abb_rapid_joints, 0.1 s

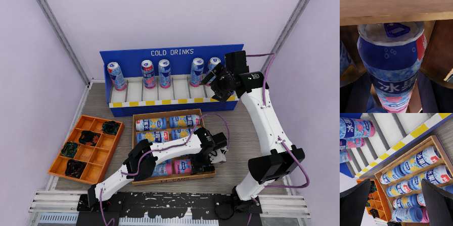R joints 13 97 112 -60 -3 52, 416 -174 317, 67 21 -71, -39 -72 -58, 79. L joints -68 142 128 -74 6 15, 163 -118 44, -10 -7 -99, -99 -12 11, 65. Camera -95 -21 892, 56 2 -83, 1 -100 -2
T_ROB_R: MoveAbsJ [12.5,97.4,112.1,-59.7,-3.0,52.0], vmax, fine, tool0;
T_ROB_R: g_MoveTo 79.2;
T_ROB_L: MoveAbsJ [-68.5,141.7,127.5,-73.8,5.8,15.1], vmax, fine, tool0;
T_ROB_L: g_MoveTo 65.0;

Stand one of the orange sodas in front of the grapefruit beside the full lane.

T_ROB_R: g_MoveTo 80.0;
T_ROB_L: MoveAbsJ [-68.4,138.7,129.0,-74.4,4.8,14.8], vmax, fine, tool0;
T_ROB_L: g_MoveTo 24.4;
